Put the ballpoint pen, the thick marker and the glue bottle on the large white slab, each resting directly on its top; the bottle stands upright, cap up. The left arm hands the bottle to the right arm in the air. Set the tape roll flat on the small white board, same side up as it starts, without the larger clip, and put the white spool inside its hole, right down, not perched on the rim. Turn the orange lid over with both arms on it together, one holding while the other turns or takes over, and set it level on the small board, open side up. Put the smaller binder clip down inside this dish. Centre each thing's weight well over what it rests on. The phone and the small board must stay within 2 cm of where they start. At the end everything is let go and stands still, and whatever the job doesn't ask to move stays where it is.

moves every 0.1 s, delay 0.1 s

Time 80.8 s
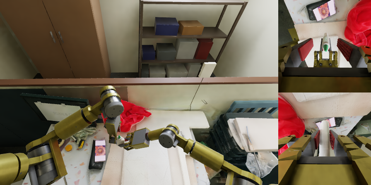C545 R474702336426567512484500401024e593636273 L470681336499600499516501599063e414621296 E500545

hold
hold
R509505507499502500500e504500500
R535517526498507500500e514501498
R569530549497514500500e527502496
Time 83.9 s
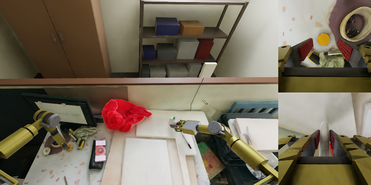C545 R564722381446567551431500427024e622635267 L374735346499600499433500574063e364629274 E500545

hold
R500504500 L502505500500505500500
R500507500 L503511500500511500500
R500508499 L502512499500512500500
R500507501 L502511499500512500500
R500507501 L502511500500511500500
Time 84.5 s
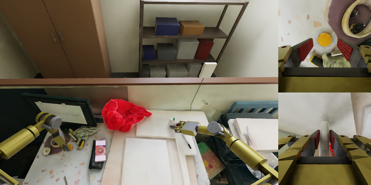C545 R564726381446567550432500427024e621635267 L376739346500600499445500584063e365629275 E500545

R500506500 L502512500500509500500
R500506500 L501512500500504500500
R500505500 L500511500
R500503501 L500508500
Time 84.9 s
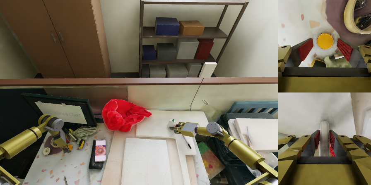C545 R564728381446568550432500427024e620634269 L376744346500600499454500589063e366629276 E500545

R500503501 L501505500
R500502500500500500537 L501502500500501500495
R500500500500500500537 L500500500500501500495
R500500500500500500528 L499500500500500500492
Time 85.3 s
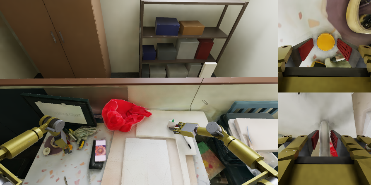C545 R564730381446568550432500427041e620634270 L376746346500600499454501589060e367629277 E500545

R500500500500500500509 L500500500500500500492
L500500500500500500492
L500500500500500500492
L500500500500500500492
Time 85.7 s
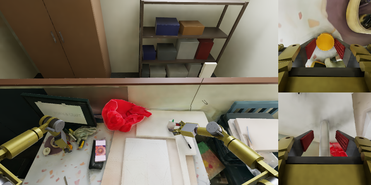C545 R564730381446568550432500427059e620634270 L376746346500600499454501589048e367629277 E500545

L500500500500500500492
L500500500500500500492
L500500500500500500495
L500500500500500500495
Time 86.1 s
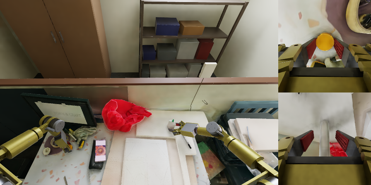C545 R564730381446568550432500427059e620634269 L376746346500600499454501589045e366629277 E500545

R510489491 L500485500500500500506
R520477482 L500470500
R524475479 L499467501
R524475479 L499467500
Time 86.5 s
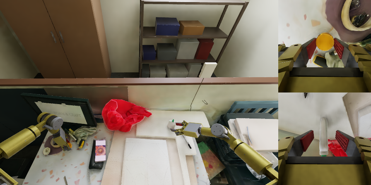C545 R567722376445567550432499427059e626636262 L377738346500600499455501589045e364628275 E500545

R524475479 L500466500
R524475479 L500466501
R514486488 L499482501
R505498497 L499496501
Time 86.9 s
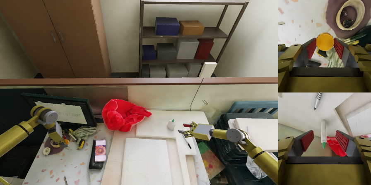C545 R577712368445567551432500427059e636635250 L377724346500600499455501589045e359627274 E500545

hold
hold
hold
L513503498499501497500e503502500
L551507492499506488500e512509496
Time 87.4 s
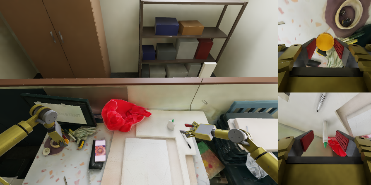C545 R578711368446567551431500427059e637635250 L378724346501600499455501589045e360627274 E500545

L598508485500511477500e523518489
L635501478501514468500e533523484
L657483474504515461500e540525480
L664459473507513457500e545525475
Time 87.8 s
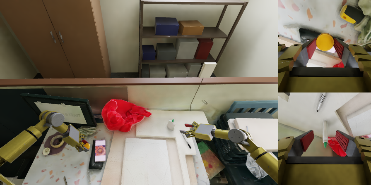C545 R578711368446567551431500427059e637635250 L424724338539592496475514596045e371634269 E500545

L656436475509509457500e549522473
L636419482510505458500e549517472
L609412490511501462500e546512474
L579416498510497468500e540508477
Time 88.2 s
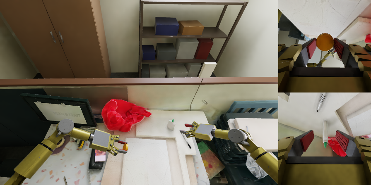C545 R578711368446567551431500427059e637635250 L488695328587550499496509600045e390643258 E500545

L551433500507497476500e531504482
L526460501504498486500e518502490
L508486501501499495500e506501496
L501498500
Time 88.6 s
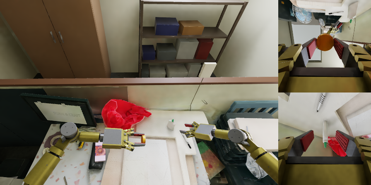C545 R578711368446567551431500427059e637635249 L508671328598521505494501600045e401645251 E500545

hold
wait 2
R496502495498502503500e496502497
R484508483490505510500e487507495
R467513468480508520500e476512494
